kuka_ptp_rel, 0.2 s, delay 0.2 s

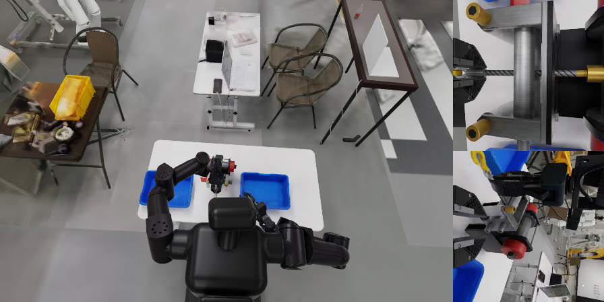R joints -7 -58 69 -110 -34 -17 -25, 347 -91 225, 78 52 -34, 56 -83 -1, 27. L joints -66 19 -89 -60 149 51 69, 396 70 162, -19 1 -98, -10 -99 1, 13. Camera -139 14 1605, 49 0 -87, 4 -100 2

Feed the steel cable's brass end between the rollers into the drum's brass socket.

R: GRIP(27.2)
L: PTP_REL {A1 -0.05, A2 -0.11, A3 -0.12, A4 -0.19, A5 -0.31, A6 -0.45, A7 0.09}
L: GRIP(0.0)
